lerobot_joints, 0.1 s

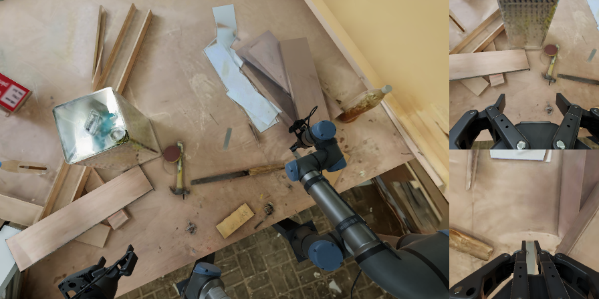R joints -92 -99 -118 -53 90 -15, 475 -463 85, 0 0 -100, 20 -98 0, 16. L joints -46 -54 -110 -85 70 40, 380 364 415, 48 -2 -88, -2 -100 1, 88. Camera 439 -38 1083, 17 -7 -98, -40 -92 0
{"right_j1.pos": -92.2, "right_j2.pos": -98.9, "right_j3.pos": -117.7, "right_j4.pos": -53.2, "right_j5.pos": 90.2, "right_j6.pos": -14.8, "right_grip.pos": 18, "left_j1.pos": -45.9, "left_j2.pos": -54.1, "left_j3.pos": -110.1, "left_j4.pos": -84.8, "left_j5.pos": 69.5, "left_j6.pos": 40.4, "left_grip.pos": 100}

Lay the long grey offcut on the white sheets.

{"right_j1.pos": -92.1, "right_j2.pos": -98.3, "right_j3.pos": -118.4, "right_j4.pos": -53.1, "right_j5.pos": 90.2, "right_j6.pos": -14.6, "right_grip.pos": 18, "left_j1.pos": -45.9, "left_j2.pos": -54.1, "left_j3.pos": -110.1, "left_j4.pos": -84.8, "left_j5.pos": 69.5, "left_j6.pos": 40.4, "left_grip.pos": 100}
